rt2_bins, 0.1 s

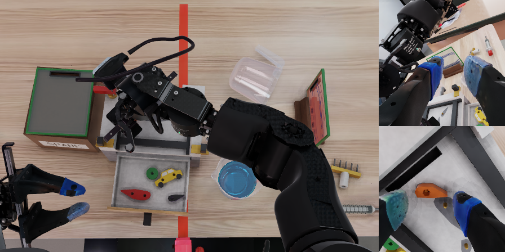R 306 81 118, 14 15 -98, 72 -70 -1, 38. L 120 127 324, 6 -100 1, -82 -5 -56, 20. Camera 44 -13 896, 29 0 -96, -1 -100 0

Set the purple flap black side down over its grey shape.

0 127 127 133 128 128 128 150 128 128 128 128 128 128 202
